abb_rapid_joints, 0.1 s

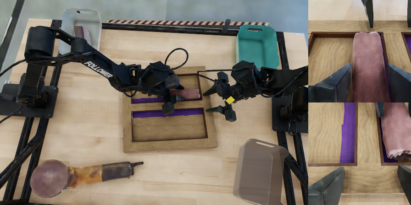R joints -14 79 15 18 -15 -15, 29 -165 35, -9 71 -70, 99 12 0, 56. L joints 7 121 60 27 0 -1, 57 -66 39, 10 -82 -56, -99 -12 0, 38. Camera -276 25 795, 36 1 -93, 6 -100 1
T_ROB_R: MoveAbsJ [-14.2,78.9,14.7,17.8,-15.0,-14.9], vmax, fine, tool0;
T_ROB_R: g_MoveTo 56.5;
T_ROB_L: MoveAbsJ [7.0,121.3,60.1,27.4,-0.4,-1.1], vmax, fine, tool0;
T_ROB_L: g_MoveTo 38.4;

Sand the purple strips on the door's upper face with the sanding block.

T_ROB_R: g_MoveTo 55.5;
T_ROB_L: MoveAbsJ [7.0,120.5,59.0,27.8,-0.7,-0.8], vmax, fine, tool0;
T_ROB_L: g_MoveTo 0.0;
